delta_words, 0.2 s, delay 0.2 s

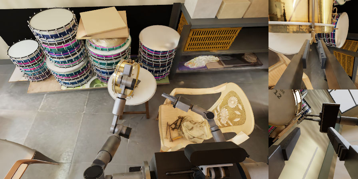R 209 859 573, -87 -2 49, -36 -65 -67, 43. L -25 868 758, 17 68 71, 23 -73 65, 15. Camera 1328, 1 81 58, 100 -1 0

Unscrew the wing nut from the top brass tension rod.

R right 0 open 1 L right 3 down 13 away 13 tipleft 1 open 1
